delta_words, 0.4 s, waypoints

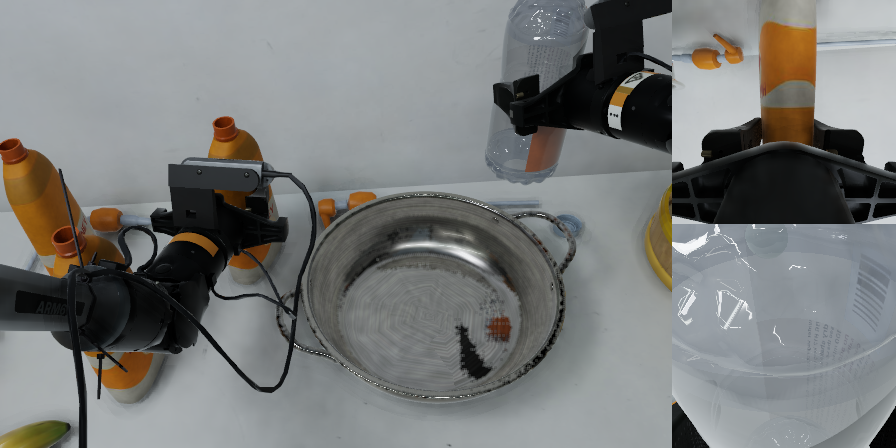R 188 328 516, -33 36 87, 94 1 35, 73. L -139 429 482, 15 26 95, -99 -1 16, 47. Camera 548, -5 71 70, 100 7 0

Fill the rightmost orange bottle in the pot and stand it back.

R right 0 tipaway 0 close 41 L right 0 close 47
